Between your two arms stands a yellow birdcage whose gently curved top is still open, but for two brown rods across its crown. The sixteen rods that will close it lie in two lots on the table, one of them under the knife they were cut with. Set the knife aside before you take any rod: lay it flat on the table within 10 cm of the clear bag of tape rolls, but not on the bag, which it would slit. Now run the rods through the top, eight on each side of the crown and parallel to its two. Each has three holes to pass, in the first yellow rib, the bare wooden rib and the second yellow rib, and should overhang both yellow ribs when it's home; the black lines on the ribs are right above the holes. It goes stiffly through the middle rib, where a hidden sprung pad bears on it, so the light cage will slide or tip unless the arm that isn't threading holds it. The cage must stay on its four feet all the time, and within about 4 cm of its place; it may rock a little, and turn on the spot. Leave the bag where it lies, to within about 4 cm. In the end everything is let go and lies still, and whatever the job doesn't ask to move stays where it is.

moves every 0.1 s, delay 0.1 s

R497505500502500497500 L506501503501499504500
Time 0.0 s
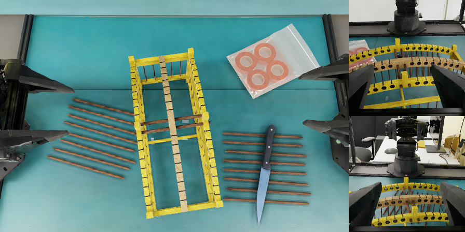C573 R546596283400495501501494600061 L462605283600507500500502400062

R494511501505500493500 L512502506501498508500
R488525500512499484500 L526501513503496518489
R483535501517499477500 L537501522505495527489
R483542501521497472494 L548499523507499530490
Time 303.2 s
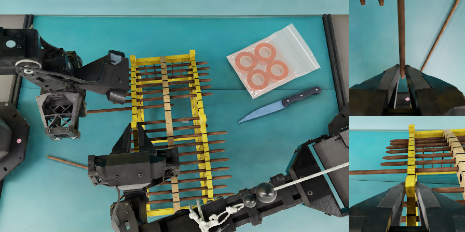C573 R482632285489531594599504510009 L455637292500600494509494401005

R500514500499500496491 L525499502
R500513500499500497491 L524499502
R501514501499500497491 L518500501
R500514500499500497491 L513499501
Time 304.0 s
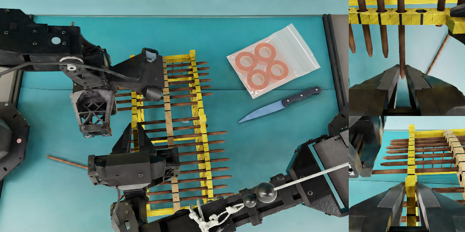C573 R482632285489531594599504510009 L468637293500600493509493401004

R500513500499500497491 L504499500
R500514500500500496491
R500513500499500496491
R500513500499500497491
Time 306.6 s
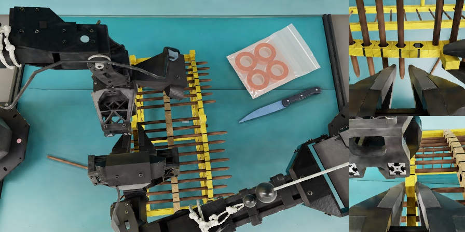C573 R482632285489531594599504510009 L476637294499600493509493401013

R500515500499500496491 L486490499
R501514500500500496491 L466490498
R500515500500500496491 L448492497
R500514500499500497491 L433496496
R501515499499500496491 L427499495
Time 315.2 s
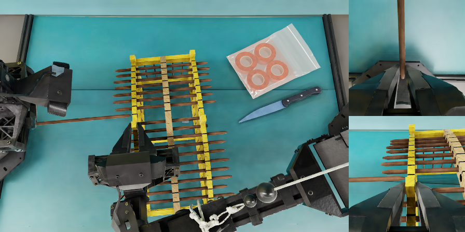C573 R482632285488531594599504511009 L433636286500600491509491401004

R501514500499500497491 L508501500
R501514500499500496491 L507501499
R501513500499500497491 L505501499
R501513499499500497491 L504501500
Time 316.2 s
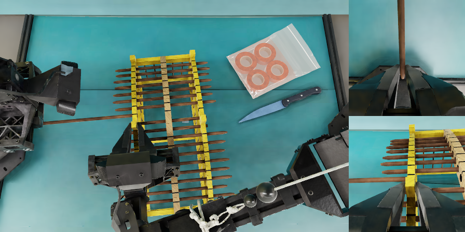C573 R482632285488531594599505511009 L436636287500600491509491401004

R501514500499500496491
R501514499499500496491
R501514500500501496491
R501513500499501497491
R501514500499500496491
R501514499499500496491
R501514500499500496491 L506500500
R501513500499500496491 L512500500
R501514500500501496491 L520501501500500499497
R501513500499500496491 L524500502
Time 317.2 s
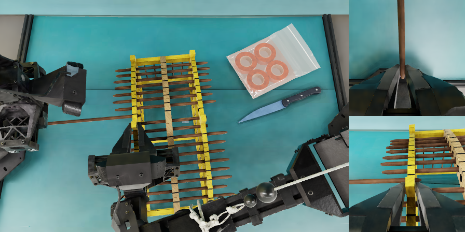C573 R482632285488531594599505511009 L439637287499600491509491401004

R501514499499500496491 L525500503
R501514499499500496491 L524499502
R502514501500501496491 L520500501
R501514499499500496491 L515500500
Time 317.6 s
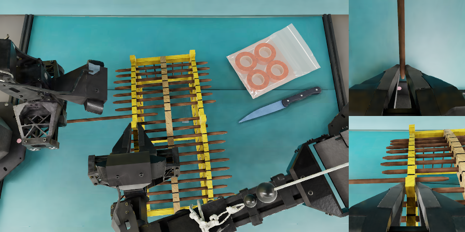C573 R482632285488531594599505511009 L447637287500600491509491401004

R501515500499500496491 L511499500
R501514500499500496491 L509499500
R501514500499500496491 L508499501
R502514500499501496491 L508500501
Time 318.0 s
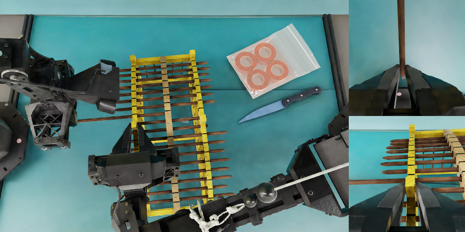C573 R482632285488531594599505511009 L451637288500600491509491401004

R502514500499501496491 L505499500
R501514500499500496491 L503499500
R501514499499500496491
R501514500499501496491
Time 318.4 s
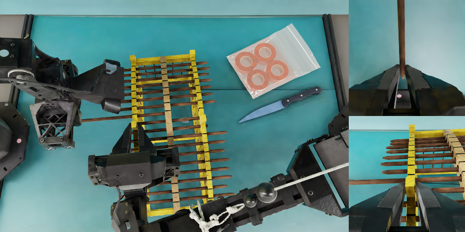C573 R482632285488531594599505511009 L453637288500600491509491401004

R501514500499501497491
R501515500499500496491
R501514499499500496491
R501514500499500496491
R501514500499500496491
R501514500499501496491
R501513500499500497491
R501514500499500496491
R502514499499501496491
R502514499499501496491 L507499501
R501514500499501496491 L513499502
R501514499499500496491 L520499502
R501514500499500496491 L523500502
R501514499499500496491 L523501502
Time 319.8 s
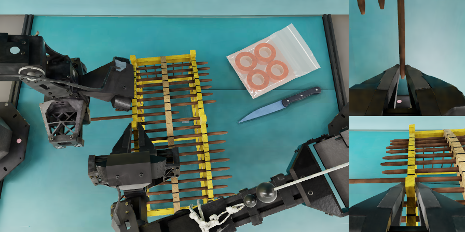C573 R482632285489531594599504510009 L458636288501600491509491401005

R501514499499500496491 L523501502
R501513499499500497491 L518501502
R501514500499500496491 L512501501
R501514500499500496491 L509501501
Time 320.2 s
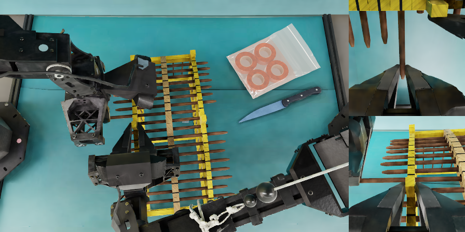C573 R482632285489531594599504510009 L466636289501600491509491401004

R501513499499500497491 L508501501
R501514500499500496491 L507502501
R501513499499500496491 L506501501
R501513499499500497491 L503501500
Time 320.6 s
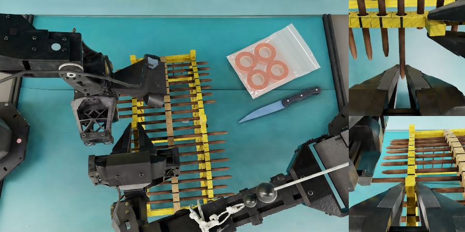C573 R482632285489531594599504510009 L469636289501600491509491401004

R501513500499500497491
R501513499499500496491
R501513500499500496491 L498501500
R501513499499500496491 L498500500
R501515500499500496491
R501514500499500496491
R501513499499500497491
R501513500499500497491 L498500499
R501513500499501496491
R501514499499500496491
R501515500499500496491
R501514499499500496491
R501513499499500497491
R501514500499500496491
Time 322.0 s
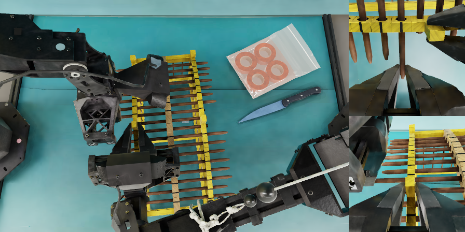C573 R482632285489531594599504510009 L470636289501600491509491401004

R501514499499500496491
R501513499499500497491
R501513499499500497491 L506501501
R501513499499500496491 L513501501
R501514500499500496491 L518501502
R501513500499500497491 L519500502
R501515499499500496491 L514500501
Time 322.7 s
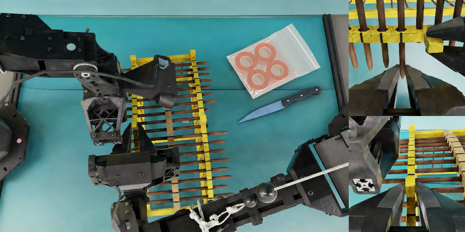C573 R482632285489531594599504510009 L473637290499600491509491401004

R501513499499500497491 L508500502
R501513500499500496491 L504499501500499499514
R501513499499500497491 L503500501500499498508
R501510500 L503500501500499498505
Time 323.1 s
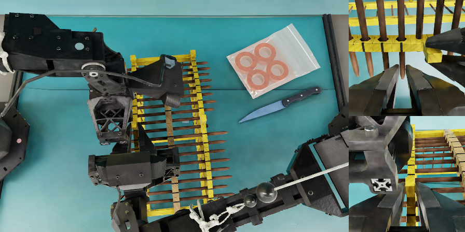C573 R482632285489531594599504511009 L475637290499600491509491401010

R501506500500500499491 L502500501
R500503499 L496494501
R500500500500500500491 L490488501
R500502500 L471481502
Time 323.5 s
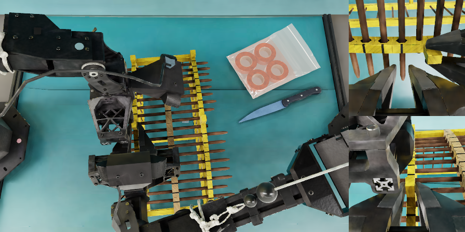C573 R482632285488531594599505511009 L475636290500600491509491401012

L455477504
R500501500500500500514 L440477506
R501500501500500500511 L433479507
R501499500500500499513 L438485506500500500507
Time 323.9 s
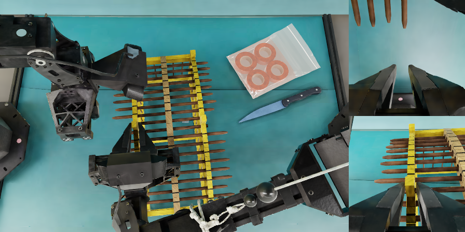C573 R483632285489531594599505510015 L459629290501600491509491401012

R499497499501499500505 L447488505500499501507
R498488494501500499505 L462494504500499501506
R498481489 L474497503
R501470481501500498505 L486501502
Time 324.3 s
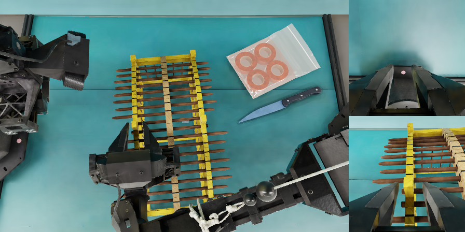C573 R483631285490532594599504509025 L443624291502600491509490401019

R506466476502500497500 L493503502
R524462473501499497500 L497504502
R540461474 L498504502
R549460481 L499503502
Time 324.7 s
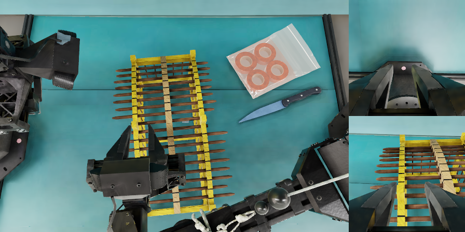C573 R488622281494532595600499507029 L440623291502600491509490401020

R551464487 L499503502
R539476493 L499502501
R527485495 L500502501
R514492496
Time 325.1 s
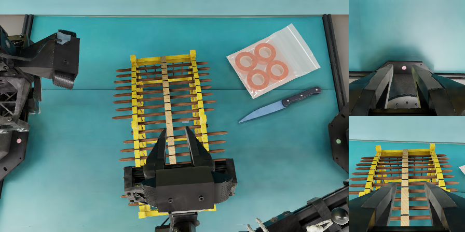C573 R503612278493532594600500508029 L440624291502600490510490401020

R506496495
R502497494
R501497494
R501497494
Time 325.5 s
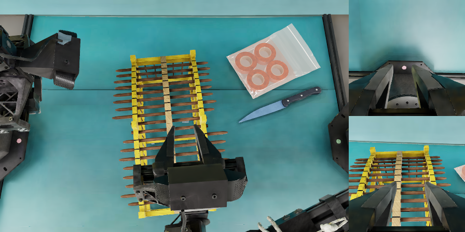C573 R505611278493532594600499507029 L440624292501600490510490401020

R501497494
R501497495
R500497497
hold
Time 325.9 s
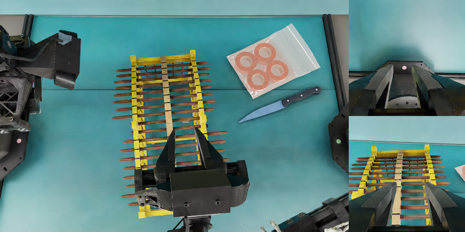C573 R506610276492532594600500509029 L440624292501600490510490401020

hold
hold
hold
hold
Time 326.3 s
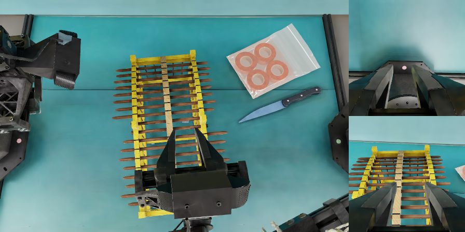C573 R506610276492532595600500509029 L440624292501600490510490401020

hold
hold
hold
hold
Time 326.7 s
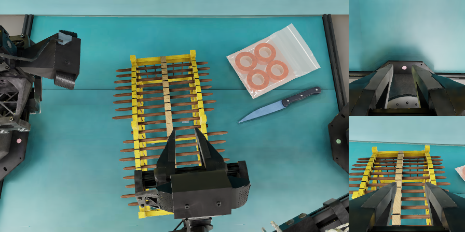C573 R506610276492531595600500509029 L440624292501600490510490401020

hold
hold
hold
hold
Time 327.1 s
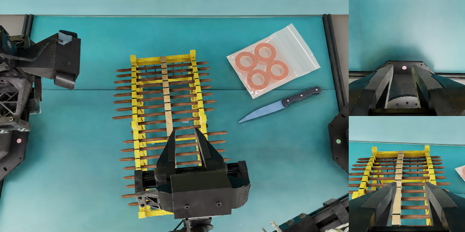C573 R506610276492531595600500509029 L440624292501600490510490401020

done
